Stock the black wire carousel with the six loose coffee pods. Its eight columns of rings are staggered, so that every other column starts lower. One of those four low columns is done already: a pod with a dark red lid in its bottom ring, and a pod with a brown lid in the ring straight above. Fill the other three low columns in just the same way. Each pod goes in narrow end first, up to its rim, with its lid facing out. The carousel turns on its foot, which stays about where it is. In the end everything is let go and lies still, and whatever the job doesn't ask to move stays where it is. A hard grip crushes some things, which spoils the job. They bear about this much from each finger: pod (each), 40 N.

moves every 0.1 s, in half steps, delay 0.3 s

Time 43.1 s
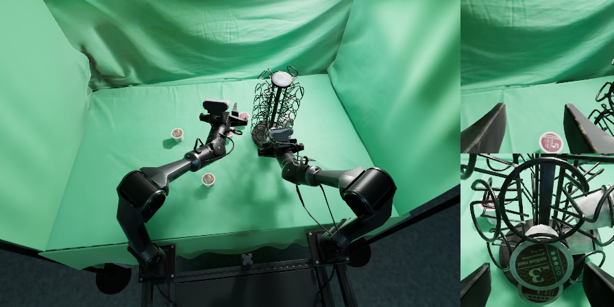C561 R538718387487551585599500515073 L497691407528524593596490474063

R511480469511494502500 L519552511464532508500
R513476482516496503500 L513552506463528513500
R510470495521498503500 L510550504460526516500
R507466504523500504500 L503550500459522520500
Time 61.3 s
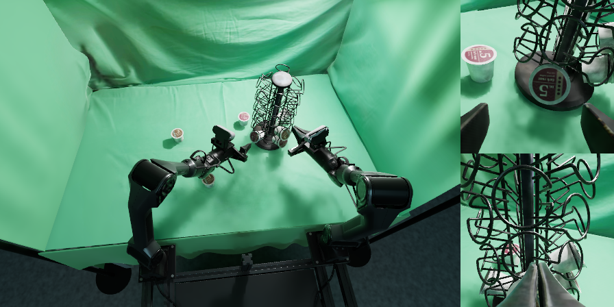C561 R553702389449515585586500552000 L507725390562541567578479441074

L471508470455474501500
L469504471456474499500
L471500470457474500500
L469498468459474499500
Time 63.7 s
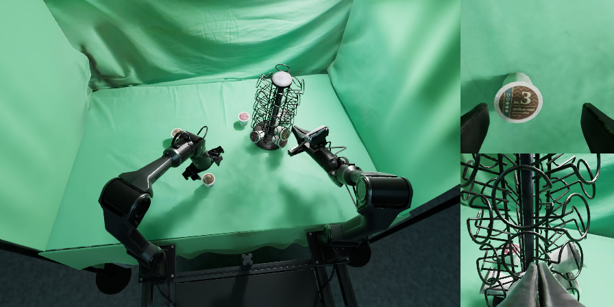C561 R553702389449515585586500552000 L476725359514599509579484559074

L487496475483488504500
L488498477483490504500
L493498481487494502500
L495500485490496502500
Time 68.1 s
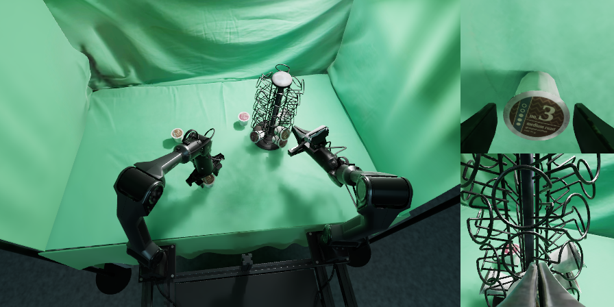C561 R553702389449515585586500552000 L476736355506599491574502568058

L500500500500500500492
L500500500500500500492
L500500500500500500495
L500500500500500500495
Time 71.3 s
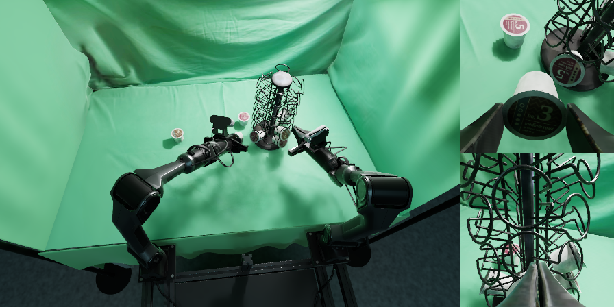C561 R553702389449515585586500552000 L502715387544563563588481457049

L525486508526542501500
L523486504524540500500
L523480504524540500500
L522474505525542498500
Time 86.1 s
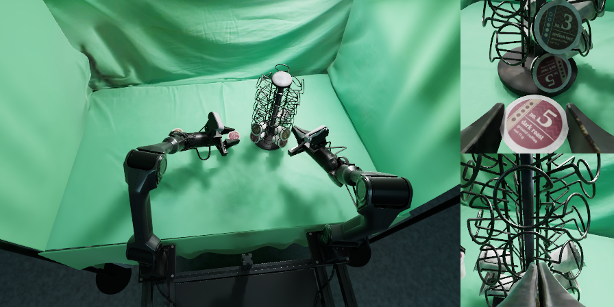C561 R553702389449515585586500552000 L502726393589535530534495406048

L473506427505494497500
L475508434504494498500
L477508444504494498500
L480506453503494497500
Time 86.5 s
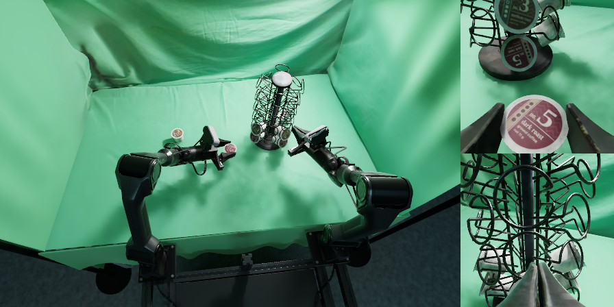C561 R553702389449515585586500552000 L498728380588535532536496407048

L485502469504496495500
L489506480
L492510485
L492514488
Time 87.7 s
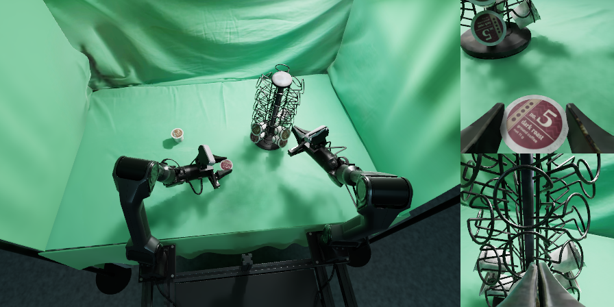C561 R553702389449515585586500552000 L495733369588533535537499407048

L494504498
L494504498
L494504498
L495504496
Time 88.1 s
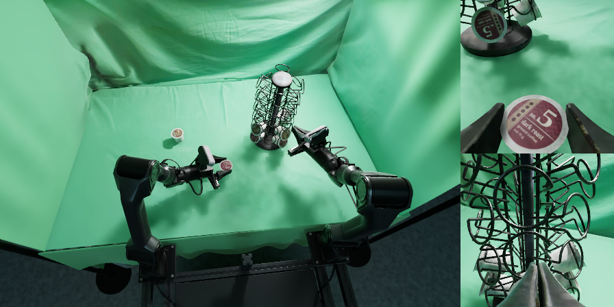C561 R553702389449515585586500552000 L495734369588533535537499407048

L497502497
hold
hold
hold
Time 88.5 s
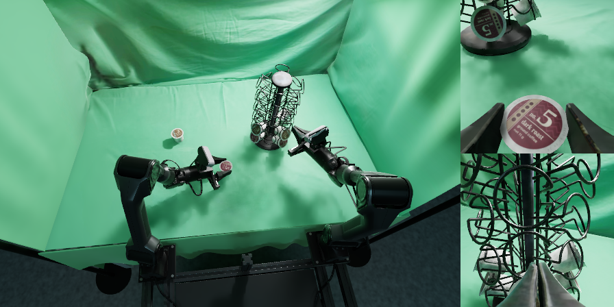C561 R553702389449515585586500552000 L494734368588533535538498407048

L500500500499498502527
L500500500499498502527
L500500500500500503515
hold
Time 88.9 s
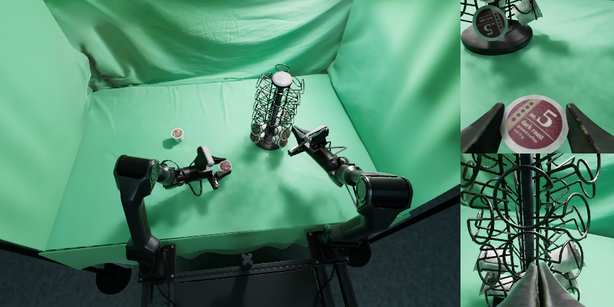C561 R553702389449515585586500552000 L494734368588533536538498408059

hold
hold
hold
hold
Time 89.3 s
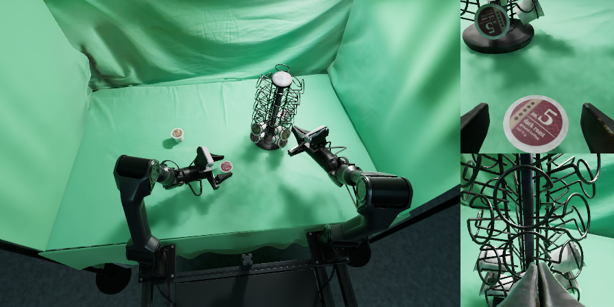C561 R553702389449515585586500552000 L494735369587533536539498408074

hold
hold
hold
R499500489502506501500 L488492492500496500500
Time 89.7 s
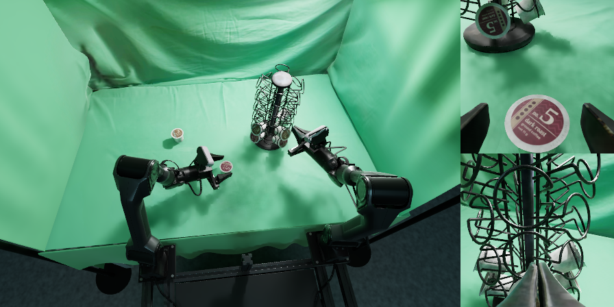C561 R553702389449515585586500552000 L494734369587534536539498408074

R498502477503510503500 L472484486499492502500
R495500475504514501500 L464480480493478508500
R493494478507514501500 L463480481491464513500
R490490487507514501500 L465480483486458519500
R488490490507514501500 L470478482480458523500
R487490491507512501500 L479482487478462523500
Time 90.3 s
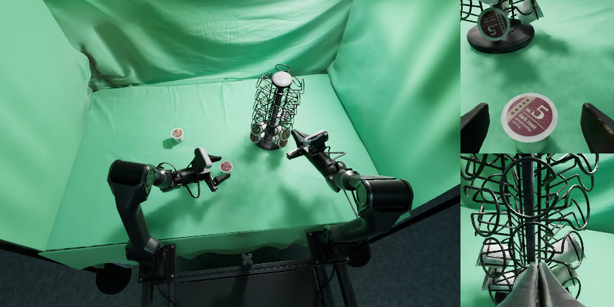C561 R552703386454515588589501546000 L490731365582537543546500411074

R487490494507512501500 L487488491476466522500
R487488494506512500500 L493494496476470522500
R484488494506512500500 L497492503476472522500
R484488494504512498500 L501488508477472520500
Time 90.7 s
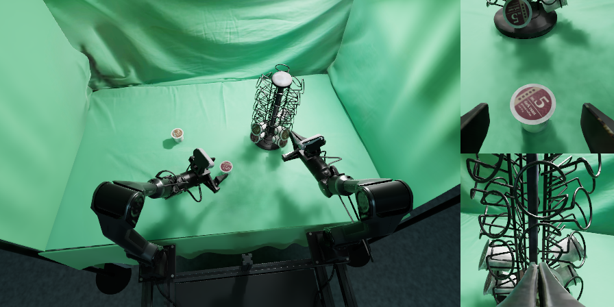C561 R550703384460513591592500540000 L487726362566552553562500422074

R484492494503510500500 L502488510477472517500
R484492494501510498500 L502492507480478514500
R483490496501510498500 L502494507484482510500
R481488497501512498500 L505492507480482511500
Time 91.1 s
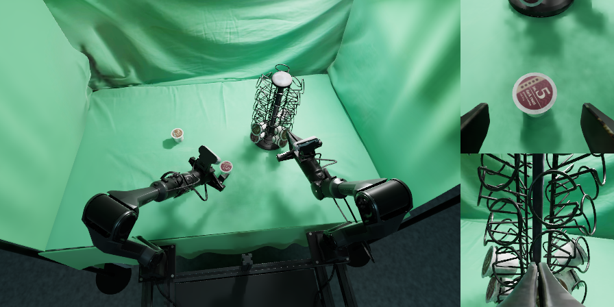C561 R547701383466510593594499535000 L487725362551567554572501431074

R480486499501512498500 L509492505474480515500
R479486500500512500500 L512496505470480519500
R479486500499512502500 L510502504466478521500
R476484500497512500500 L509508505463476521500
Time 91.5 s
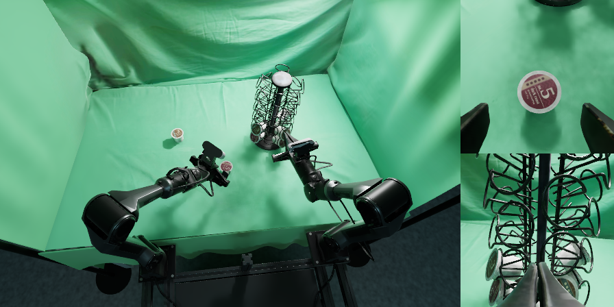C561 R544700382471510595596497529000 L488723363540575552579500439074

R476486500496512499500 L507508504460474521500
R477488502494512500500 L507510504462476520500
R480488501494510500500 L506512502464480517500
R483490501496508502500 L506512502471484512500
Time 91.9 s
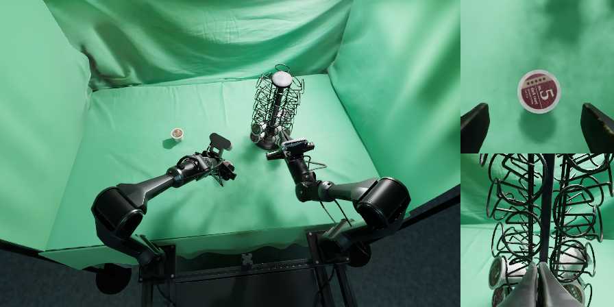C561 R540698382478511597597497522000 L490723364524588541586501448074

R483492501494508500500 L506512502472486511500
R483492504494508500500 L505510504474486512500
R483492507493510502500 L503510505472486511500
R485496505494506500500 L499510504479490509500
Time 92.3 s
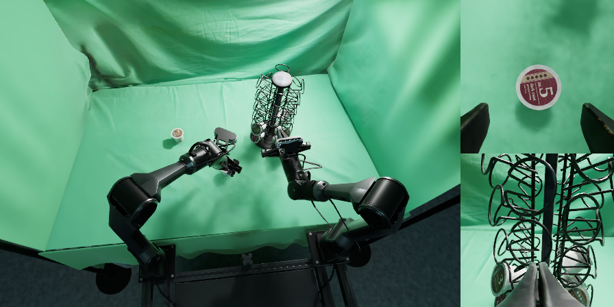C561 R538696382484512598599498516000 L491724365513595528590501457074

R487502502 L499508502488494505500
R489508501 L499506502493496502500
R489508501 L500504503
R489506501 L500504503
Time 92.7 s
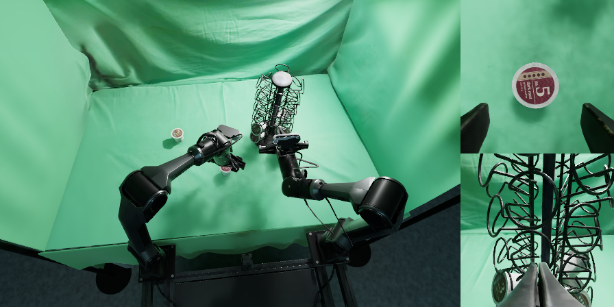C561 R537694383489513598599500511000 L492724365506598518592501461074

R490504499 L499504504
R494502500 L497504503
R497502500
hold
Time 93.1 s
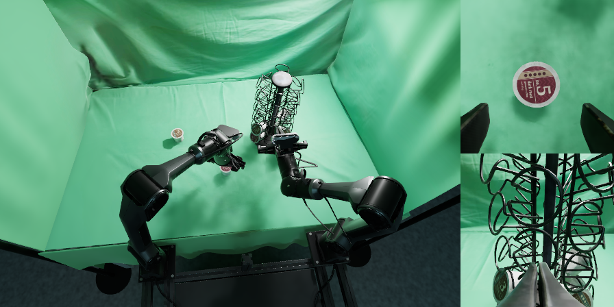C561 R536695383488515598599499512000 L492725365506598517593501462074

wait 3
L503518505
L506534508
L508540512
L509536511
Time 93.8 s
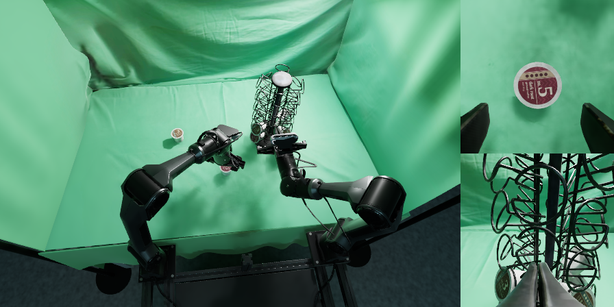C561 R536695383488515598599499512000 L491725366506599516593501463074

L505532507
L502528504
L499526504
L499522504
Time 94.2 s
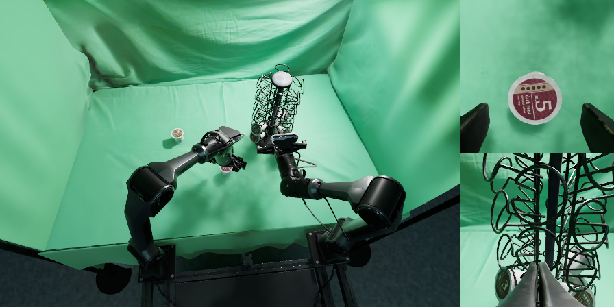C561 R536695383488515598599499512000 L493731367506599516593500462074

L500522503
L500522503
L499520502
L499516502
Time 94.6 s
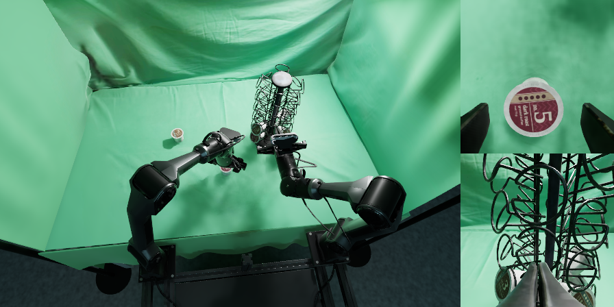C561 R536695383488515598599499512000 L493734368507599516593500463074

L497510500
L497508500
L497506500
L497506497
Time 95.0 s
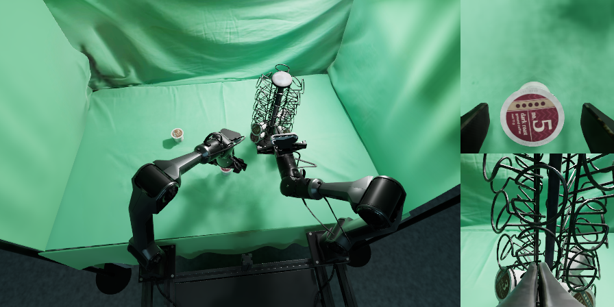C561 R536695383488515598599499512000 L494736369507599516593500463074

L497506497
L498504499
hold
hold
hold
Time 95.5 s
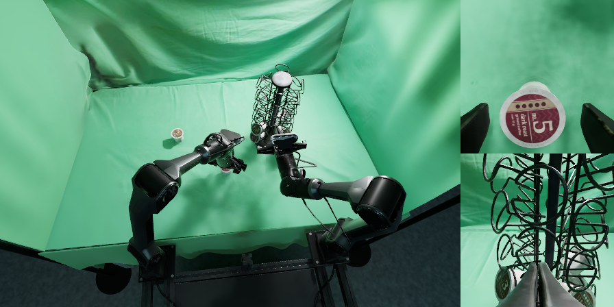C561 R536695383488515598599499512000 L493737368507599516593500463074

hold
hold
L500500500500500500495
L500500500500500500495
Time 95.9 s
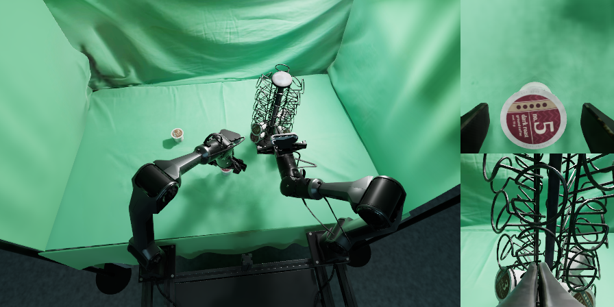C561 R536695383488515598599499512000 L493737369506599516593500463074

L500500500500500500492
L500500500500500500492
L500500500500500500492
L500500500500500500492
L500500500500500500492
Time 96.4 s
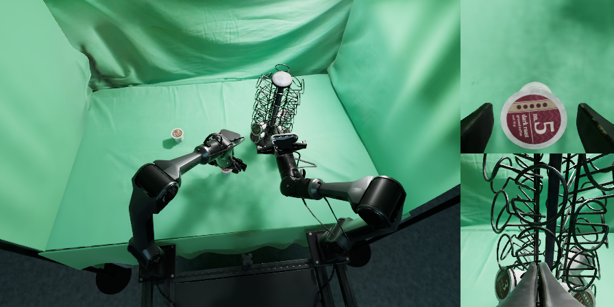C561 R536695383488515598599499512000 L493737369506599516593500463064

L500500500500500500492
L500500500500500500492
L500500500500500500492
L500500500500500500492
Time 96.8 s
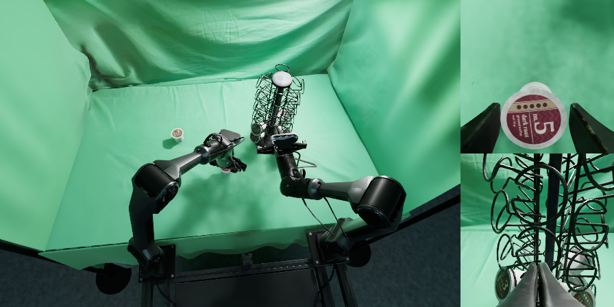C561 R536695383488515598599499512000 L493737369506599516593500463052

L500500500500500500495
L500500500500500500495
R499502520 L500500500500500500506
R494504540
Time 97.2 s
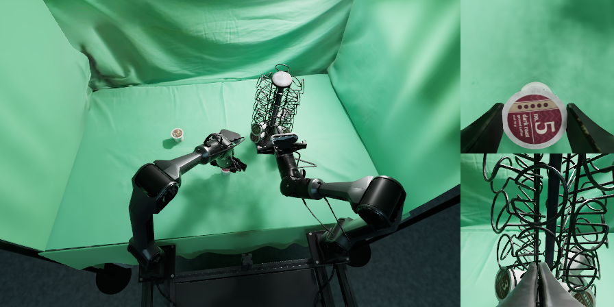C561 R536695383488515598599499512000 L493737369506598516593500463049

R491506553
R490508555
R498506546500492500500
R504504535500488500500
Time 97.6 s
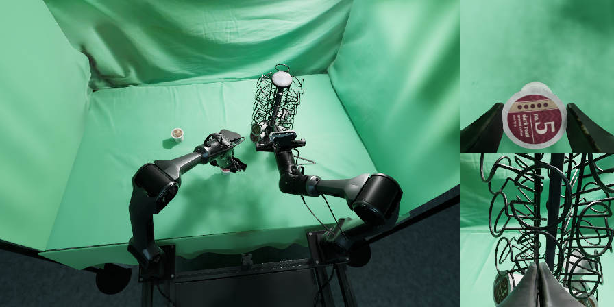C561 R535696388488515598599499512000 L493737369506598516593500463049

R514502520500482500500
R522502508500478500500
R526504501497476500500 L500476497
R528502498497476500500 L500452497
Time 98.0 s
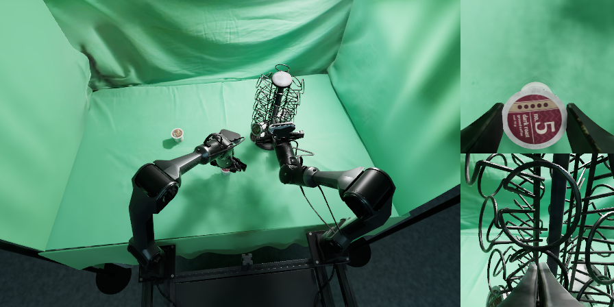C561 R535696395484514598599499517000 L493737369506598516593500463049

R527500499498476499500 L502436513510502498500
R525498498500476500500 L511424530519506493500
R524498500500476500500 L520450554530510489500
R523498501500478500500 L525476572540512487500
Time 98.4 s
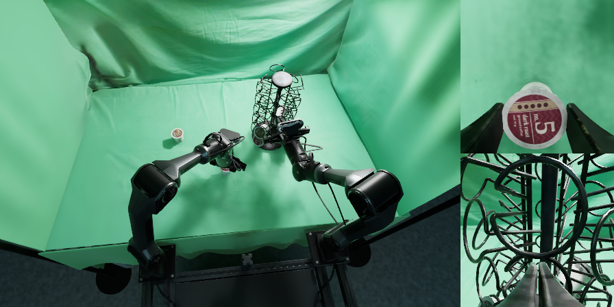C561 R540697396471515595596499529000 L493733368506599516593501463049

R521500503500478500500 L527496582544516485500
R523498504500478500500 L523508583546516484500
R521494510502476501500 L518516577541518483500
R521494515502474501500 L517516573540518481500
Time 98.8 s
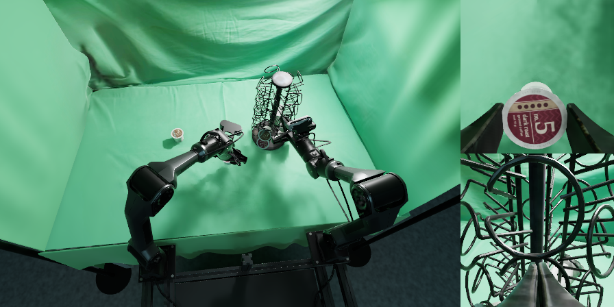C561 R544697397460516590591500541000 L496728378514593534590503457049

R518494518500472503500 L515510566537520479500
R517494520500472503500 L514504560535522478500
R513496519500474503500 L512498550535524475500
R511496518502476501500 L512496542535526475500
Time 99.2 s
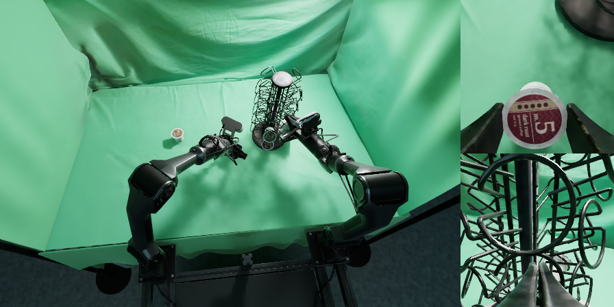C561 R548697400448516584585500553000 L498731390526581552586504449049

R508496515502480501500 L508490533532528475500
R508494512502484501500 L508488528531528474500
R506496508500488503500 L508482518526530470500
R508496507500490503500 L512480510525530468500
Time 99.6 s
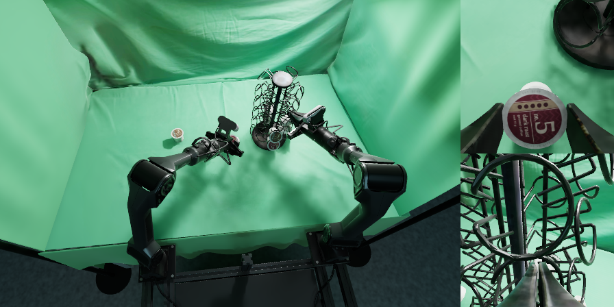C561 R550698404437516576577500564000 L500732397544566560579503439049

R510496498500494503500 L514478502522530469500
R512494489 L517476499522530469500
R518492479502502501500 L521472494520530467500
R522490471 L523470491519530466500
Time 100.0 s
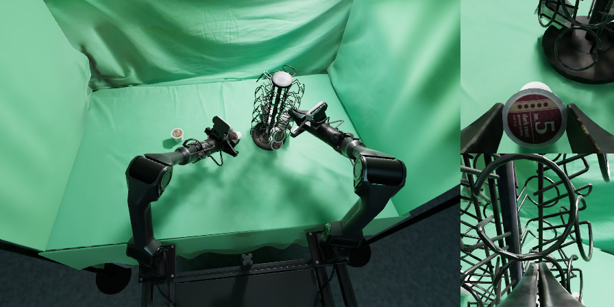C561 R551698405433516572573501568000 L501730399564549559568500426049

R515490476 L517478493512522476500
R515488476 L511480496510516482500
R517488477 L509480502509510487500
R517488477 L509478505508508488500
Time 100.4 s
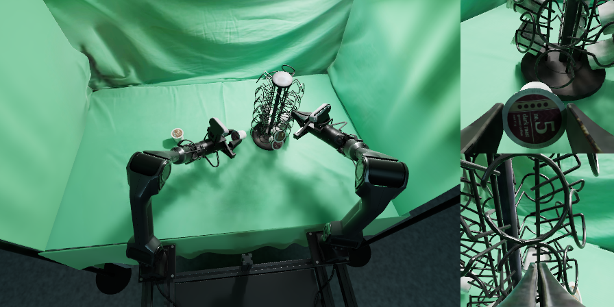C561 R554698402433516573574501568000 L504728397580532551555496416049

R514488478 L509478505509508489500
R513488479 L506480505509506489500
R513488479 L506482505509506489500
R513490479 L505482507508506491500
